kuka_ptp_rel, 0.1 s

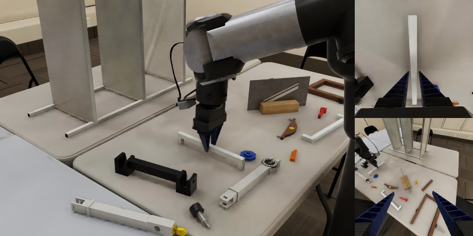R joints 84 -73 -67 -97 17 -59 2, 246 -510 359, 72 40 -57, 49 -87 1, 103. L joints -70 34 -77 -78 70 71 27, 381 85 32, 5 0 -100, 0 -100 0, 29. Camera -206 912 640, 58 -68 -45, -76 -65 0

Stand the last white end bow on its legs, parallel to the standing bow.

L: PTP_REL {A1 -0.83, A2 1.08, A3 0.55, A4 -1.98, A5 0.57, A6 1.20, A7 -0.85}
L: GRIP(29.4)
